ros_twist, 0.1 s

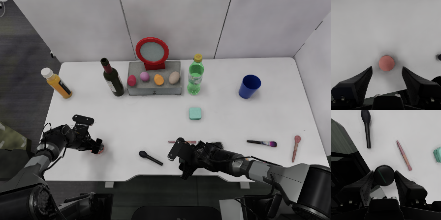R 167 -29 60, 15 27 -95, 87 -49 0, 54. L 223 344 67, 16 -5 -99, -25 -97 1, 78. Camera 0 9 854, 43 5 -90, 2 -100 -5

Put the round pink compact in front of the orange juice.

right_twist: {linear: {x: 0.000, y: 0.000, z: 0.000}, angular: {x: 0.00, y: 0.00, z: 0.00}}
right_gripper: {position: 0.050}
left_twist: {linear: {x: -0.001, y: -0.002, z: -0.010}, angular: {x: 0.00, y: 0.00, z: 0.00}}
left_gripper: {position: 0.078}
